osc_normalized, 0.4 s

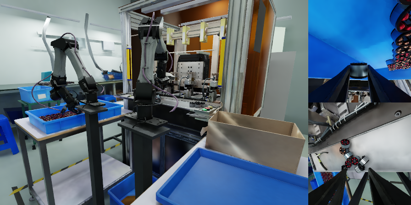R 385 22 244, 34 35 -88, -17 -89 -42, 45. L -10 412 73, 44 -23 -87, 48 88 2, 34. Camera -444 -705 376, 71 67 -21, 69 -73 0

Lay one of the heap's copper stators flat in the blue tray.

[0.145, 0.235, -0.059, 0.029, 0.099, -0.143, 0.00, 0.002, -0.002, -0.156, -0.014, 0.002, -0.002, 1.00]
